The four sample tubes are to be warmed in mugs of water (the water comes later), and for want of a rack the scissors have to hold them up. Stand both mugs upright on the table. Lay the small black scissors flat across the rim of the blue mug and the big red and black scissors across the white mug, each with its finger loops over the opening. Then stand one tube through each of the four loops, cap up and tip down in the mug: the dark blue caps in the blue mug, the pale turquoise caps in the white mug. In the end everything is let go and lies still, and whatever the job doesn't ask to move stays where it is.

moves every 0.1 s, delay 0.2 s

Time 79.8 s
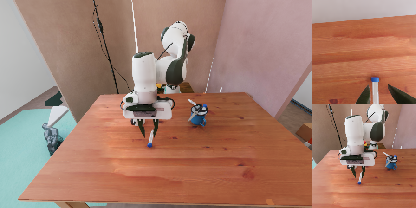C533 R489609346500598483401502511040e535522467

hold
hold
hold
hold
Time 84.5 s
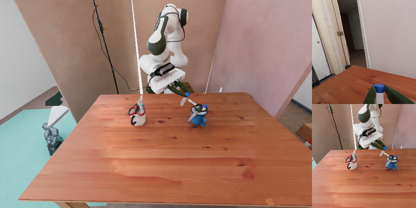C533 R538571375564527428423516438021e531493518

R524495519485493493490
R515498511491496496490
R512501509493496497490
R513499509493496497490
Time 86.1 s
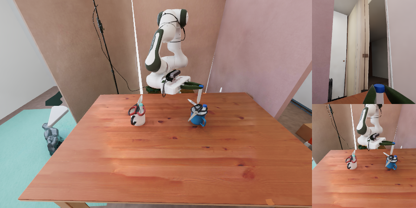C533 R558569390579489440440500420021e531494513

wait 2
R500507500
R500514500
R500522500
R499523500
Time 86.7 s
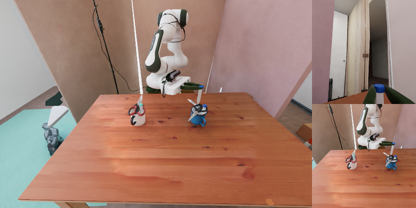C533 R558571390580489440440500420021e531494512

R499525499
R499525499
R500516499
R499512500
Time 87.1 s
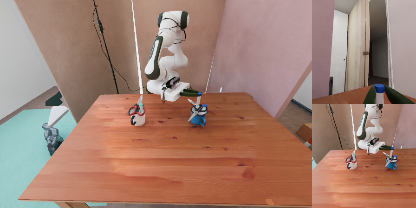C533 R558581391580489440440500420021e530497504

R499510500
R499514500
R500512499
R500507499
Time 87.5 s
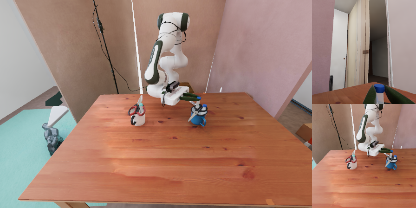C533 R558587391580489440440500420021e530499498

R500505499
R499506500
R499507500
R500507500
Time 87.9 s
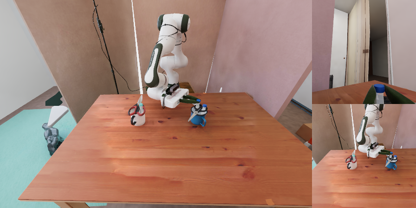C533 R558591391580489441440500420021e530501495

R500505499
R500503499
hold
hold
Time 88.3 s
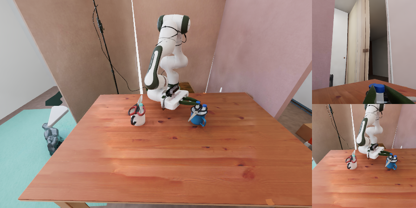C533 R558594391580489441440500420021e530502492

hold
R500499500500500499515
R500499500500500499515
R500500500500500500512
hold
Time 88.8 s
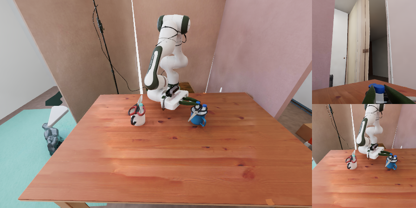C533 R558593391580488441440500420033e530502492

hold
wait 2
R496493503
R492486506
R492479509505501503500
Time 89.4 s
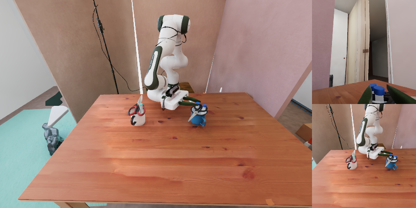C533 R558593391580488441440500420035e530502493

R496477511510502507500
R503476510513503511500
R506477509514504512500
R507484508515504512500
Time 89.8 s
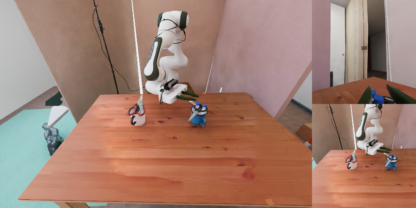C533 R555585393579499438438503421035e530496507

R507487508516503512500
R505491508516503512500
R505492508515503512500
R506497508515503512500
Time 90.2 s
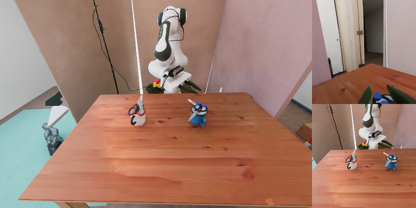C533 R557578397572530437432509427035e533492532

R506501508516503512500
R505505508516503512505
R504507509516504512505
R503511509515504512500
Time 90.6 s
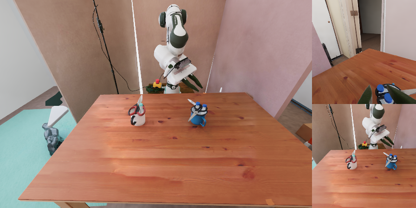C533 R560577399563553443428512432036e535492541

R504514509515503512500
R504519509516503512500
R503521508516504512500
R504523507516504512500
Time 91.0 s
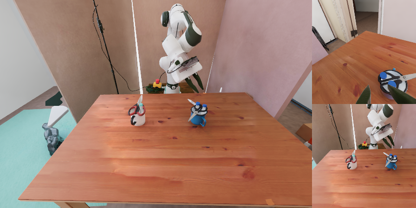C533 R562582403549574454422513439039e539492542

R503523508516504512500
R503522508516503513500
R503521508515503513500
R504521508515504512500
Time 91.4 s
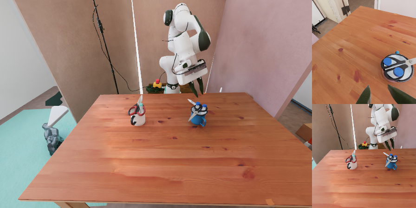C533 R563592407532590471417512446039e544492537

R504521509515504512500
R505519510516504512505
R506516510515504512505
R503509505509502507500
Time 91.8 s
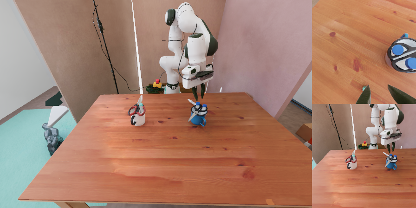C533 R566602412512599494412508454042e546492528

R502507505507501506500
R501507508508502506500
R505507508508502507500
R504506504506502505500
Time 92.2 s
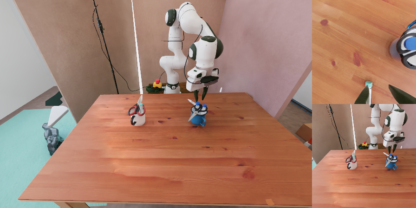C533 R567606415501600507410504457044e546493520

R500503504504501503500
R502503503503500503500
R502504505504501504500
R503505505505501504500
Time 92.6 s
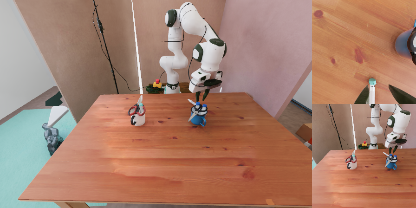C533 R569608417497599513409502458044e545493515

R503505504505501504500
R500502502503501502500
hold
hold
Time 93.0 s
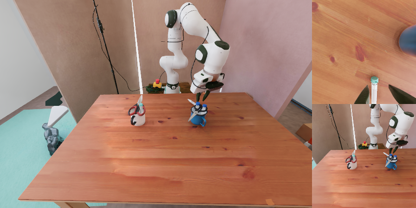C533 R570609418492598518409500460044e544494512

hold
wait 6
R500506501
R499513502
R499523503
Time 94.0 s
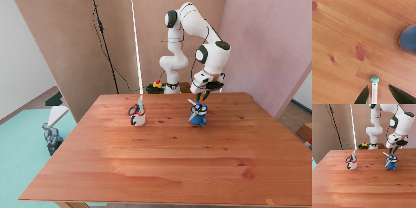C533 R570610419492598519408501460044e544494512

R498529503
R498523502
R499515501
R500506499
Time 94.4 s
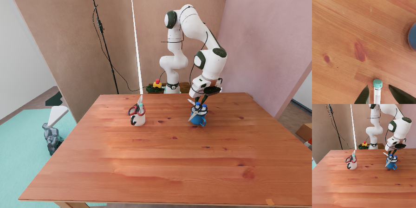C533 R569618421492598519408501460044e544495509

R500505499
R500504498500500501460
R500502499500500501460
R501501499500500500472
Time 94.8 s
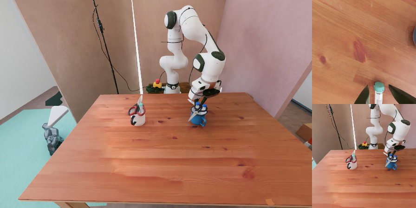C533 R569621421492598519408501460036e543495508

R500501499500500500481
R500501498500501500481
R500501499500500500481
R500492499
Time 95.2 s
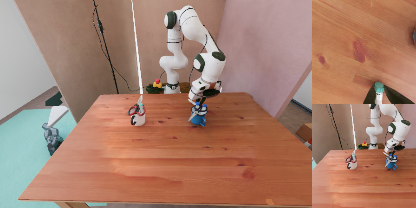C533 R569621421492598519408500460020e543495508

R500484499
R492475498498500498490
R485474496495499496490
R476479494492499495490
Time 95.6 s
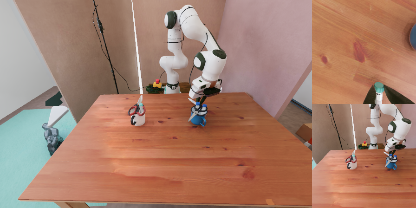C533 R569617420492598519409500460020e544495510

R474483493490498494490
R473484493490498493490
R472483493490498493490
R474483493490498493490
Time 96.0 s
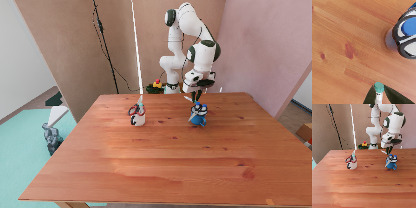C533 R557607417501600505410503457020e545492522

R474483493490498493490
R474482493490498493490
R474482492490497493490
R475483492490497493490
